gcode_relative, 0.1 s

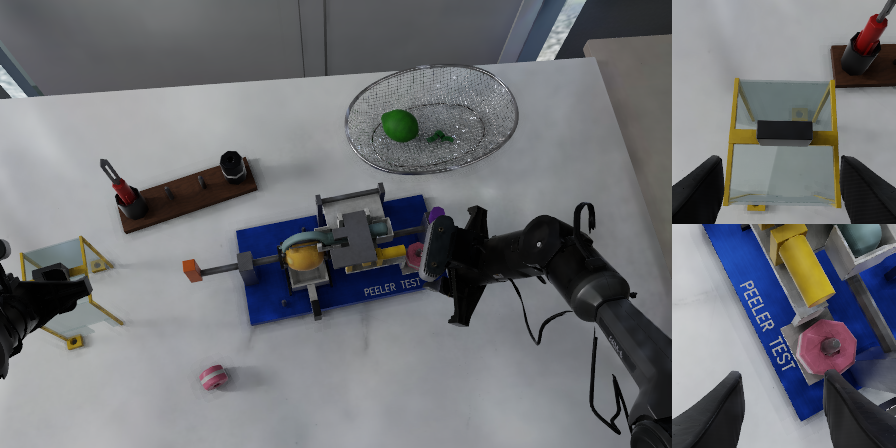R 347 -156 111, 22 45 -87, 95 -31 9, 43. L 334 378 194, 59 16 -79, 25 -97 -1, 65. Camera 84 9 893, 41 -3 -91, -7 -100 0

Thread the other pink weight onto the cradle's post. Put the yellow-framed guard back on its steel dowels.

T1 G91 G1 X-6.8 Y13.0 Z0.7 A-3.3 B-1.5 C6.0 S42.4
